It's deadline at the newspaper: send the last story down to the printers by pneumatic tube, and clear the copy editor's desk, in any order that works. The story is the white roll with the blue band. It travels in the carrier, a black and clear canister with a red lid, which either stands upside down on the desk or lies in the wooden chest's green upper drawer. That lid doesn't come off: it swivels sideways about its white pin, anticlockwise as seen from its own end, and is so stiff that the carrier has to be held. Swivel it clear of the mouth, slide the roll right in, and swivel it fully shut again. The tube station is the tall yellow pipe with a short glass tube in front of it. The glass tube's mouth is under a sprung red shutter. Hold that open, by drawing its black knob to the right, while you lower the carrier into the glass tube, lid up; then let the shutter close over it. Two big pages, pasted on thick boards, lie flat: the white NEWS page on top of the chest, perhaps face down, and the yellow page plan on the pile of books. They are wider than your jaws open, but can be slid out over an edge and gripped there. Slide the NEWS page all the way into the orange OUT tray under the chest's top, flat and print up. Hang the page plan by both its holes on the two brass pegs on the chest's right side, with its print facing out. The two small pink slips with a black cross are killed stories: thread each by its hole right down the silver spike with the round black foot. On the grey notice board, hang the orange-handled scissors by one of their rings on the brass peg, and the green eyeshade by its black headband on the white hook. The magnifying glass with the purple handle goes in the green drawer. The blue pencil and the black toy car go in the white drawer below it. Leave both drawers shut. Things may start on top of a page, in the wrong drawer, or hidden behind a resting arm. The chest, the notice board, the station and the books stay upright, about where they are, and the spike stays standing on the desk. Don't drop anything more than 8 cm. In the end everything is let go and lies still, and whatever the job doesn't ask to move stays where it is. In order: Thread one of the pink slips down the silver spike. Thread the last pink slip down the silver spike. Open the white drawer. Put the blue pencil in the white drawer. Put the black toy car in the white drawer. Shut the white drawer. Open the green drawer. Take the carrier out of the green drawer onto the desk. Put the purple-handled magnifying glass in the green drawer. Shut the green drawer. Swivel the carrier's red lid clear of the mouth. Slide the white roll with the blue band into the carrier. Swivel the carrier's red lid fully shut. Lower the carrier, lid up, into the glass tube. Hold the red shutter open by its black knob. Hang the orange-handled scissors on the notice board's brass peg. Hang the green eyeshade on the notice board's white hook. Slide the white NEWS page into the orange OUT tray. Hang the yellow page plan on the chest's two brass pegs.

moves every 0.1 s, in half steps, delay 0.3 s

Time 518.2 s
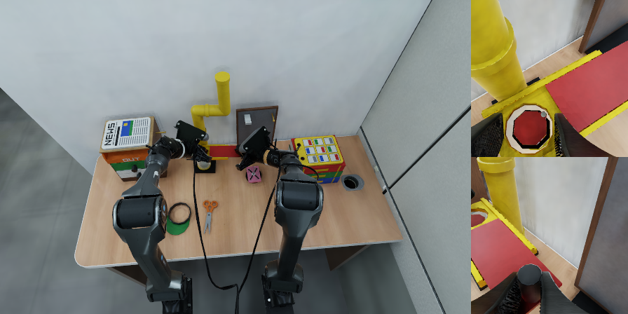C556 R499698392433547557565501576017 L461698391532580551585499448042

R449500502 L489456490
R442500502 L489456490
R442500502 L487456492
R451500501 L490464495
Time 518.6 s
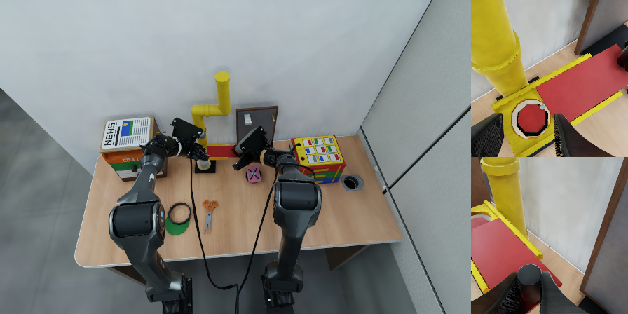C556 R494698392433547557565501576017 L460694390532580551585499448042

R462500501 L492474498
R479500501501500502523 L494480502
R489500502501500502523 L494482502
R496502500503500501514 L494482502
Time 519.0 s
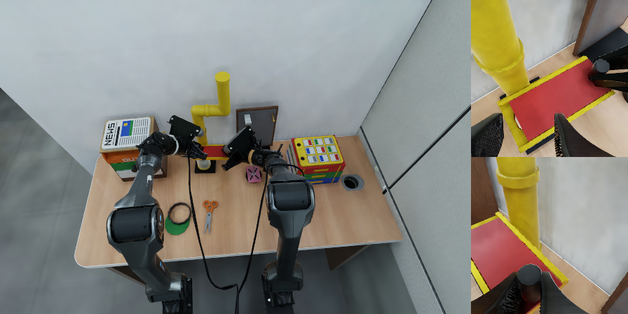C556 R485698392433547557565501576017 L459690389532580551585499448042

R494506499 L494482502
R496508498 L494486502
R495512496501496494500 L497490502
R497512495501496494500 L498496501
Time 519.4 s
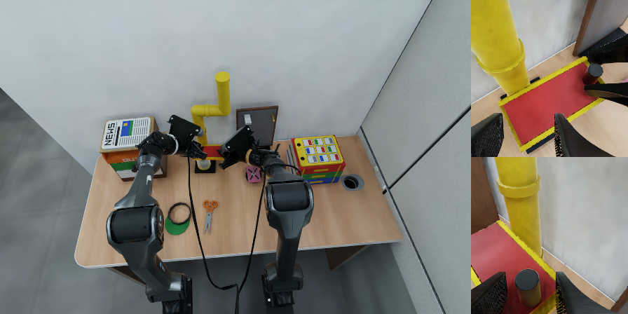C556 R485697393433545559567503574040 L459689389532580551585500448042

R503502491
R512494485
R519482481
R522476479
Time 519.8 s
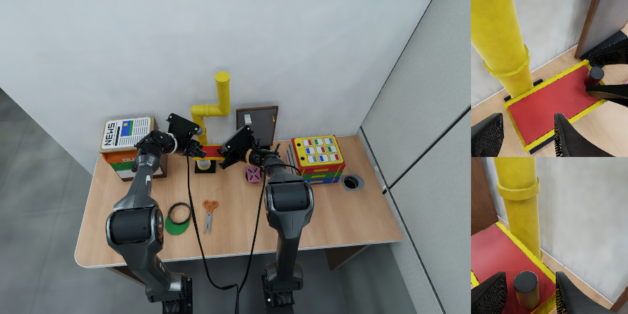C556 R485697392433546558566501575040 L459688389531580552586500448042

R521476481
R518480484
R515484486
R514486489
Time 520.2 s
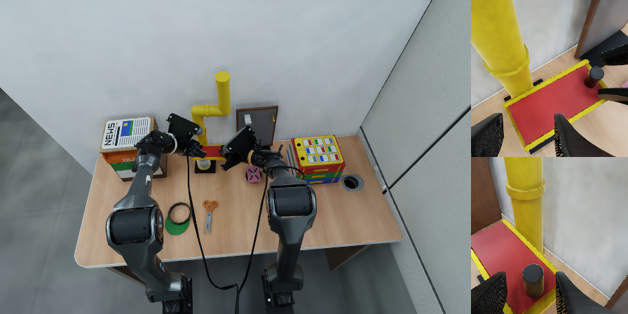C556 R487694390433546558565500576040 L459688389531580552586500448042

R514488489
R514488489
R512488490
R509492492
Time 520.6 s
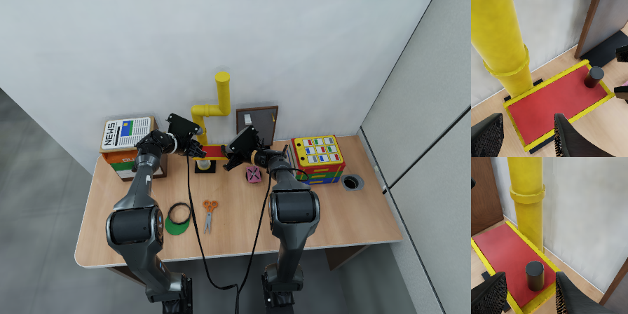C556 R489691388433546558565500576040 L459688389531580552586500448042

R506496494
R504498495
R503500498
hold
